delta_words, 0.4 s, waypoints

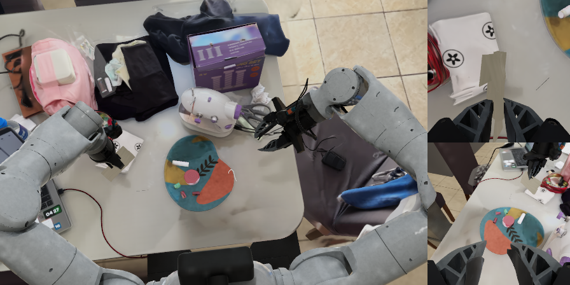R 107 970 332, -71 65 -28, -36 0 93, 30. L -313 1131 325, 10 99 -7, 77 -12 -62, 9. Camera 1214, -2 95 32, 100 2 0

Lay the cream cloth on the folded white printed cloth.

R right 0 tipaway 0 open 1 L up 3 away 39 tipaway 3 ccw 10 tipleft 4 close 9
